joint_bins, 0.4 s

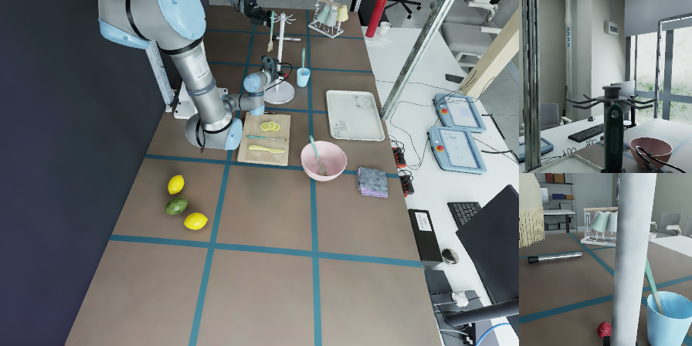R joints 17 -44 66 -2 81 14, 412 152 128, 40 84 -36, 90 -43 0, 19. L joints -10 -89 -146 20 -306 169, 353 207 353, 68 -73 -8, -73 -68 0, 13. Camera 405 -1138 1005, -4 57 -82, 100 8 1

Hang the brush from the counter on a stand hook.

128 128 128 128 128 128 1 128 127 128 128 128 128 0
